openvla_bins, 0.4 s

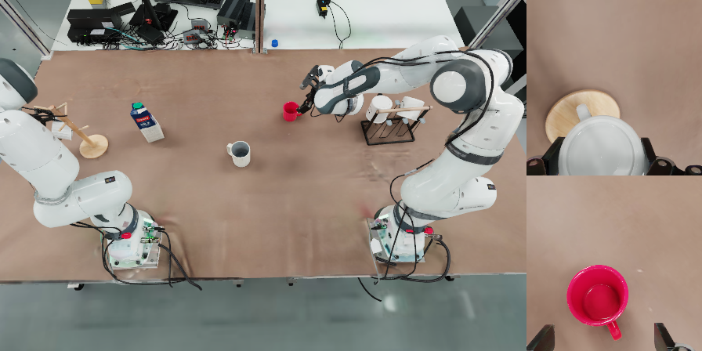R 179 -324 1260, -43 11 90, 51 -79 34, 85. L -850 -190 1165, 37 8 92, 9 -99 5, 67. Camera 1127, 1 -41 -91

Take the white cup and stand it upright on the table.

109 124 108 133 109 126 255 112 120 106 128 128 128 81
